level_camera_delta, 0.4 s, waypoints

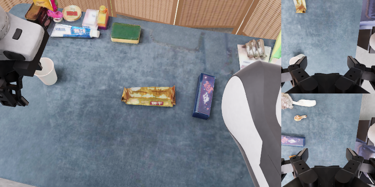R 239 533 189, -2 100 -3, -15 -3 -99, 80. L -251 513 285, 3 100 1, -16 1 -99, 85. Camera 823, 0 89 45, 100 0 0

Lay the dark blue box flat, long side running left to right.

R492577594501438500501 L435570586493501464500
